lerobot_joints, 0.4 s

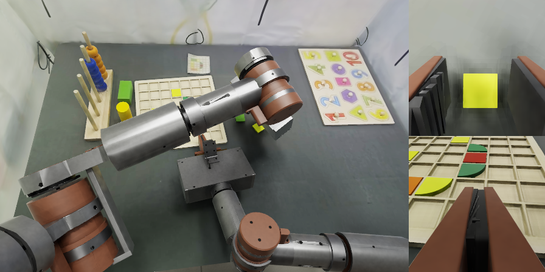R joints -55 111 19 -58 -41 72 85, 466 98 28, 92 16 -37, 17 -99 0, 0. L joints -132 -103 147 -65 -25 72 -11, 519 -62 41, 21 -38 -90, -86 -50 1, 31. Camera 205 163 564, 46 -12 -88, -8 -99 9
{"right_j1.pos": -54.7, "right_j2.pos": 111.0, "right_j3.pos": 19.4, "right_j4.pos": -57.9, "right_j5.pos": -41.0, "right_j6.pos": 72.3, "right_j7.pos": 84.9, "right_grip.pos": 0, "left_j1.pos": -131.9, "left_j2.pos": -103.0, "left_j3.pos": 146.9, "left_j4.pos": -65.5, "left_j5.pos": -24.5, "left_j6.pos": 72.1, "left_j7.pos": -10.8, "left_grip.pos": 43}

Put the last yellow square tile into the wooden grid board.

{"right_j1.pos": -54.7, "right_j2.pos": 111.0, "right_j3.pos": 19.7, "right_j4.pos": -58.1, "right_j5.pos": -40.5, "right_j6.pos": 72.5, "right_j7.pos": 84.5, "right_grip.pos": 0, "left_j1.pos": -131.0, "left_j2.pos": -103.3, "left_j3.pos": 147.0, "left_j4.pos": -63.8, "left_j5.pos": -24.0, "left_j6.pos": 70.0, "left_j7.pos": -10.3, "left_grip.pos": 42}
